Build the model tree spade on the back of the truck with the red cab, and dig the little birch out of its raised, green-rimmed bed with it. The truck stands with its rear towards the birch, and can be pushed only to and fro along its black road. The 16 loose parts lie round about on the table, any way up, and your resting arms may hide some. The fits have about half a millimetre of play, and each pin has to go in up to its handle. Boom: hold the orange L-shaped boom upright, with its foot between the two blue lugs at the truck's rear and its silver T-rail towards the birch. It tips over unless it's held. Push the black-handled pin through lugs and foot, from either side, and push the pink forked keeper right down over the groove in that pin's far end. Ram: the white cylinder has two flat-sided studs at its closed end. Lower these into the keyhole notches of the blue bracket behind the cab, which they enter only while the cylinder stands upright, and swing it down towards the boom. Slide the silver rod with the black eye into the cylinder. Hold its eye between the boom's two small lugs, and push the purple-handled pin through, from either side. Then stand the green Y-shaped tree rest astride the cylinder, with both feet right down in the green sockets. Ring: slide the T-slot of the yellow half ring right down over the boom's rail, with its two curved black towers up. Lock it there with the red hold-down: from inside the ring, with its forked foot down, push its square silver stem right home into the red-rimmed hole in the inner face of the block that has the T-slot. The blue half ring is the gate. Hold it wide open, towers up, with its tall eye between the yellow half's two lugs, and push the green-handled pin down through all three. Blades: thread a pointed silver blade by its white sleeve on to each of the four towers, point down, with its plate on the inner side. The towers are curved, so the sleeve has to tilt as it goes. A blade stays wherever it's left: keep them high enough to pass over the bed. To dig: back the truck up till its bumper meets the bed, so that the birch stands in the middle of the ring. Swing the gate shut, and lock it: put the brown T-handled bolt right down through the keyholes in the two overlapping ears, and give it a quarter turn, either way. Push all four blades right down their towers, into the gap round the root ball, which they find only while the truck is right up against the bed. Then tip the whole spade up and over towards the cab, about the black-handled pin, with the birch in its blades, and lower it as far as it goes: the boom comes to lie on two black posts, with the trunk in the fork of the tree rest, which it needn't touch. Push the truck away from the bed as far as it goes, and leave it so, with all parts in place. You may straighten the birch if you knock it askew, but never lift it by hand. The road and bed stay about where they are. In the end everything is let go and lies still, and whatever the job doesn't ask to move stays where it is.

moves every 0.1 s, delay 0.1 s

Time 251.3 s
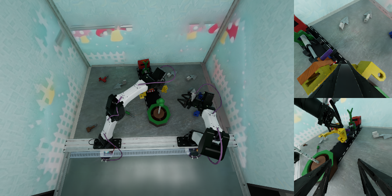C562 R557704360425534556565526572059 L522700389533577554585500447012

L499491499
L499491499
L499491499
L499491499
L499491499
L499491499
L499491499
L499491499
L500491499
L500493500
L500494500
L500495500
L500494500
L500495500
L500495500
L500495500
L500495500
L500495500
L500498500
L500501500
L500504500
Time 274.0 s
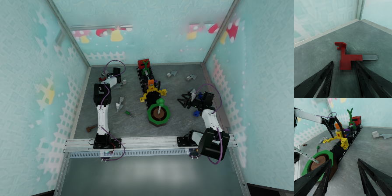C562 R557704360425534556565526571060 L398736424420548535545512588050

L502502502
L501502502
L502502502
L502502502
L501502502
L501502502
L502502502
L502502502
L501502502
L501502502
L502502502
L502502502
L501502502
L502502502
L501502502
L501502502
L501502502
L502502502
L502502502
L501502502
L502502502
L502501502500501500460
L501501502500501500460
L501501502500501500464
L502501502500501499477
L501501502500501499477
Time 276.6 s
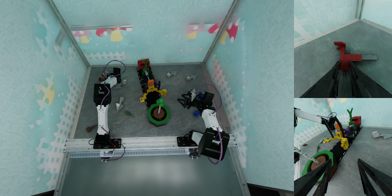C562 R557704360425534556565526571060 L398736424420548535545512588024

L502501502500501499477
L502501502
L502501502
L502501502
L501501502
L501501502
L501501502
L502501502
L502501502
L501501502
L501501502
L501501502
L501501502
L502501502
L501501502
L501501502
L501501502
L501501502
L501501502
L501501501
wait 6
L501488501
L501475502
L503461505500501491490
L503448506500500485490
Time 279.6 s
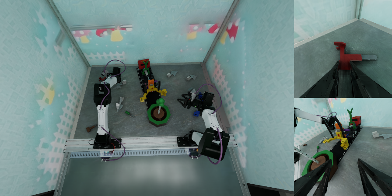C562 R557704360425534556565526571060 L398736424420549535547512588024

L502446502500499478490
L501450493499497475490
L501465480496495473490
L503473472494494472490
L506477467494493471490
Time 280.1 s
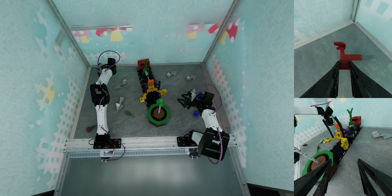C562 R557704360425534556565526571060 L399723429434566536549500587024

L508480465493492471490
L509483462493491471490
L510483462494490471490
L511488460493490472490
L512488459492489472490
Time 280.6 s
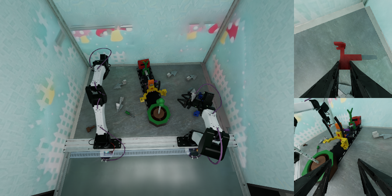C562 R557704360425534556565526571060 L399719420460588525538491592024

L513482461494488473490
L514477463495487473490
L515479463495487474490
L517479462494486474490
L518479463493486474490
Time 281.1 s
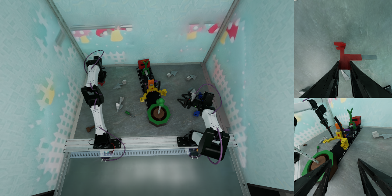C562 R557704360425534556565526571060 L401721410485598513524491597024

L519482461492486474490
L520486459490486474490
L520488458489485474490
L521487460489485474490
L522486462489485475490
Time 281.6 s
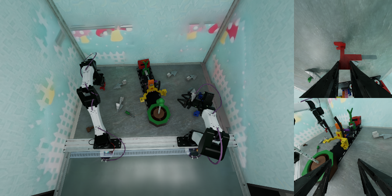C562 R557704360425534556565526571060 L405721399514599503504496600024

L523485463489485475490
L524485464488484475490
L524484464488484474490
L525484464487483474490
L525484464487483475490
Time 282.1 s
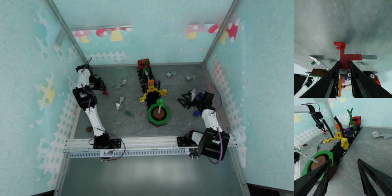C562 R557704360425534556565526571060 L409723391538593497490508599024

L525484465487483475490
L525483469488484477490
L523483472489485478490
L521484477490487481490
L520485479491488483490
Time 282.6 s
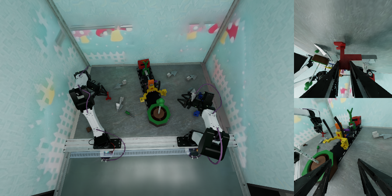C562 R557704360425534556565526571060 L413725381560580493477526594024

L517488484494491487490
L514490487495493490490
L510491492498495493490
L508493494498495495490
L508491494498496496490
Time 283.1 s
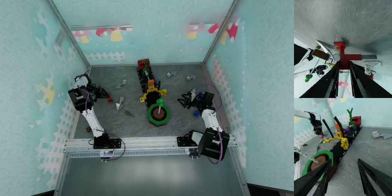C562 R557704360425534556565526571060 L417728377570571493473535590024

L507492494498496496490
L507493494498497496490
L507495493498497496490
L506498493498498497490
L505500493498498498490
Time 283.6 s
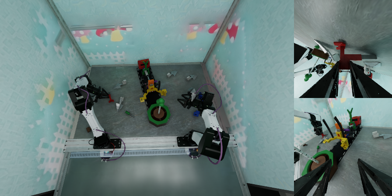C562 R557704360425534556565526571060 L417728377572570495472535590023

L505501493497499499490
L504501493497499499490
L504500493497499500490
L504500493497499500490
L504500493497500500490
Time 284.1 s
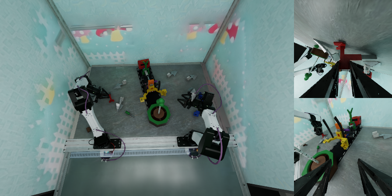C562 R557704360425534556565526571060 L418728377573569496472535589023

L504500492497500500490
L504500492496500500490
L503500492496500500490
L504500492497500500490
L504500492496500500490
L504500492496500500490
L504500492496500500490
L503500492496500500490
L503500492496500500490
L503500492496499500490
L503500492496499500490
L503500492496500500490
L503500492496500500490
L503500492496500500490
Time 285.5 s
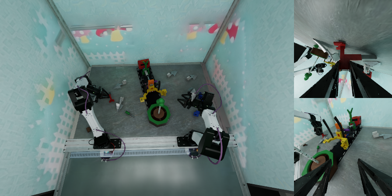C562 R557704360425534556565526571060 L418728377573568497472534590023

L503500492496500500490
L502498495498500500490
L501496498500500501490
L500495500501500501490
L500494501
L500495501502500501526
L500495501502500501526
L500494501502500501524
L502493498
L503492496
L503492495
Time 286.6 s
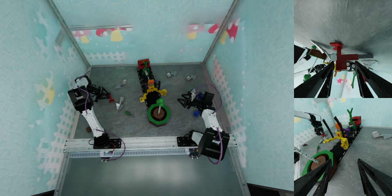C562 R557704360425534556565526571060 L417729379572569499471531591048

L503492494
L503492494
L503492494
L496490493
L490487492
L481484490
L473481489
L471482491500503501500
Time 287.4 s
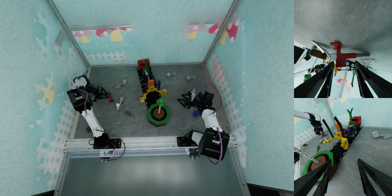C562 R557704360425534556565526571060 L413727379571570501470529591048

L474485493501506503500
L488490497502512506500
L500491500504517509500
L510491500505520510500
L516491501505523511500
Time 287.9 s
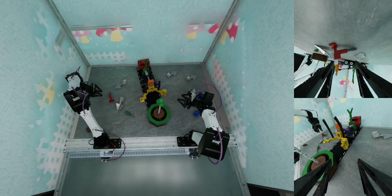C562 R557704360425534556565526571060 L404722381565575504473519594048

L521491500505524512500
L521490500506525513500
L521490498506525513500
L520487498507525513500
L519483499508525513500
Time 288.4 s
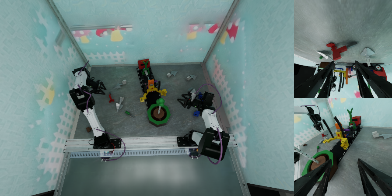C562 R557704360425534556565526571060 L411721384554584495498507600048

L519480499509526514500
L519478498510526514500
L520476497510526514500
L519476497510527513500
L518477497510527513500
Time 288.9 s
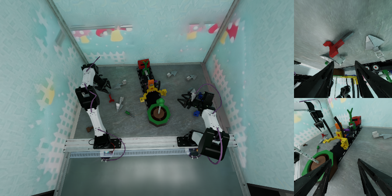C562 R557704360425534556565526571060 L420719385537592489530500595048

L517479497510527513500
L517480494509527513500
L516480494509528512505
L514481494509528512505
L512484493508528512505
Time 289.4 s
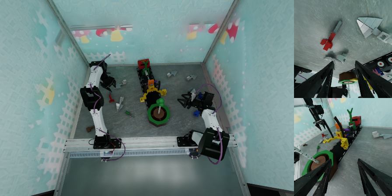C562 R557704360425534556565526571060 L428715385523597489556496583049

L510486492507528512500
L507488490506529512500
L504490489505530511500
L497493488505530510505
L491494487504529509505
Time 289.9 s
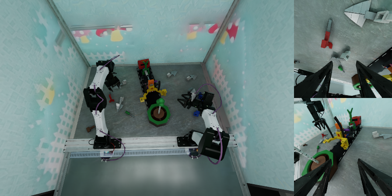C562 R557704360425534556565526571060 L434712383508599490580499560053

L479495486505525507505
L473494487505521505500
L470494489506517503500
L476493495505511502500
L478495498505507502500
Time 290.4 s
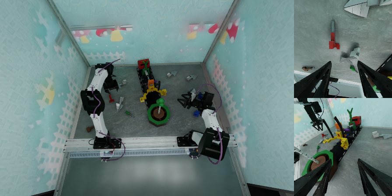C562 R557704360425534556565526571060 L429713377501600492594502535059

L483496498505505501500
L484498496504504501500
L485496496505503501500
L486494497505502501500
L490495498505502501500
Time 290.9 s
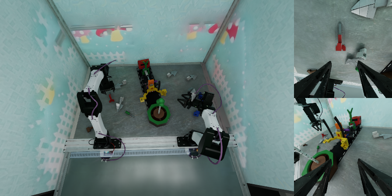C562 R557704360425534556565526571060 L423713376501600494595501532059

L492497498504502500500
L492500498504501500500
L493501498503501500500
L495499498503501500500
L497496500503501501500
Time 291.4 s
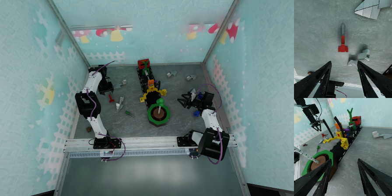C562 R557704360425534556565526571060 L421715375501600496595500532059

L498495499503501501500
L498494499
L498494498
L498494498
L498494498
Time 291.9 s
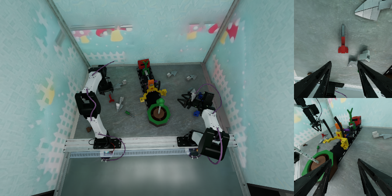C562 R557704360425534556565526571060 L420715376501600497595500532059

L499494498
L499495498
L499494498
L499494498
L498494497
L498495497
L499494497
L499495497
L499494498
L499494498
L499494497
L499494498
L498494498
L498494497
L499494497
L499494498
L498494497
L499494497
L498494497
L498494497
L499495497
L499494497
L499495497
L499494498
L498494498
L499494498
L499494497
L498504500503501501494
L497514503505502501494
L496523505506502502480
L495524508507502502484
L495516511508501502489
L495511512508501502500
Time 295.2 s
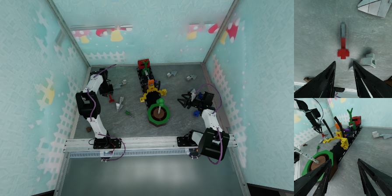C562 R557704360425534556565526571060 L420722375501600498595500531039

L495509511507501502500
L495507507505501502500
L495507505504501502500
L495507503503501502500
L495508502502501502500
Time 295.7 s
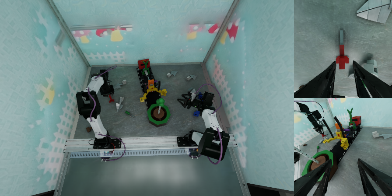C562 R557704360425534556565526571060 L420727378501600504595498530038

L495506501
L495506501
L495508500
L495509499
L495508499
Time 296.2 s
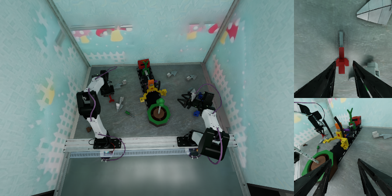C562 R557704360425534556565526571060 L420729378500600505595498530038

L495505499
L495505499
L496505498
L496505498
L496504498
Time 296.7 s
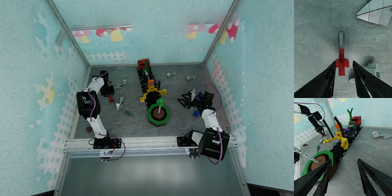C562 R557704360425534556565526571060 L420730379500600506595498530038

L496504497
L496504497
L496505497
L496504497
L496504497
L496504498
L496504498
L496504498
L496504498
L496504498
L496504498
L497504498
L498503498
L499502499
hold
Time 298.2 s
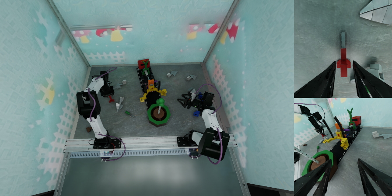C562 R557704360425534556565526571060 L419730378499600505596499530038

hold
L500501500500500500462
L500501500500500500462
L500501500500500500478
L500501500500500500489
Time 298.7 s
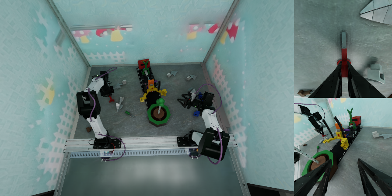C562 R557704360425534556565526571060 L419731378499600505596500530012

L501501500500500500489
L501501500500500500489
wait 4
L503488501
L505476502500500499490
L514458513503501493490
L521441525507501486490
L529432533511503480490
L536434531511504476490
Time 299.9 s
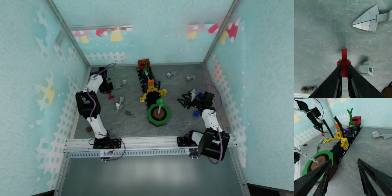C562 R557704360425534556565526571060 L420720384502599511596495529012

L542437525511508475490
L545437522512510475490
L549434519514512476490
L551430517516513477490
L556428512517515479490
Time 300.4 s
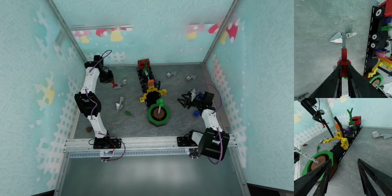C562 R557704360425534556565526571060 L430699396525593528593469520012

L561428507517516480490
L565431500517517482490
L566433495516517484490
L568437489514516486490
L551450489510511489490
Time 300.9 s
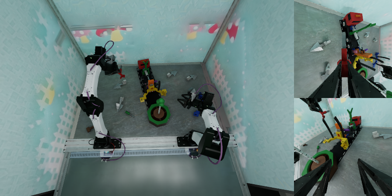C562 R557704360425534556565526571060 L449677400545580540588453496012

L552453486509510489490
L547464483505507491490
L551464481505507491490
L553463479505507492490
L540469483504505493490
